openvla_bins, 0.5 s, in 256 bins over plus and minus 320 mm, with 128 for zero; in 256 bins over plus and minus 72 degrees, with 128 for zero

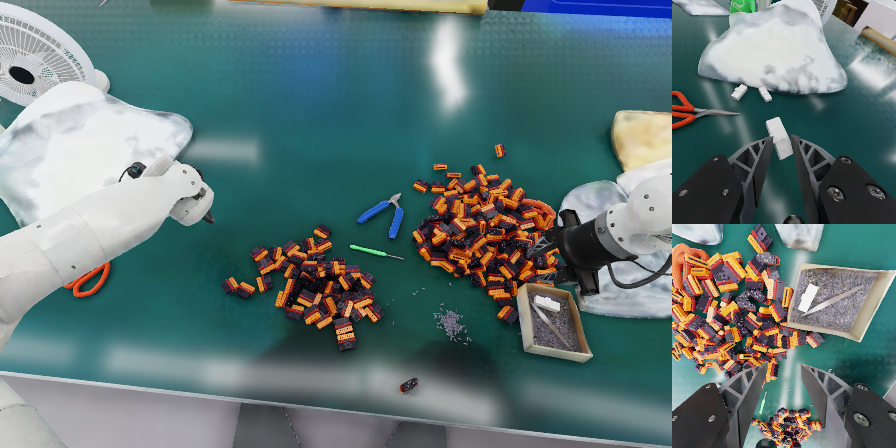R 378 78 654, -21 39 89, -3 91 -41, 40. L -372 -55 769, -48 -4 88, 55 -79 27, 20. Camera 724, 0 -57 -82

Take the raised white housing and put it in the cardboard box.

97 102 112 127 115 104 129 163 119 101 131 143 158 0
